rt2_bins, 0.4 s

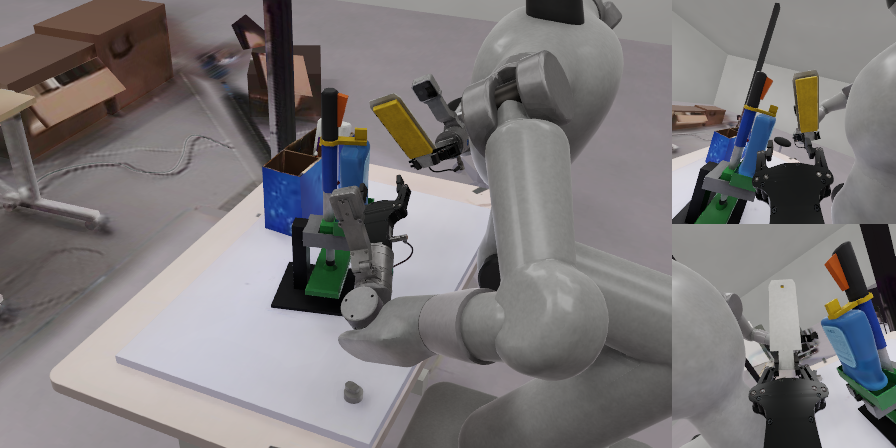R 184 -13 310, -1 97 22, 89 11 -44, 26. L 224 108 305, 31 -90 32, -91 -18 36, 59. Camera -165 1132 935, 35 -76 -54, -91 -42 0

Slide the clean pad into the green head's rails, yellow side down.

0 141 62 76 81 86 146 255 165 135 92 205 99 116 39
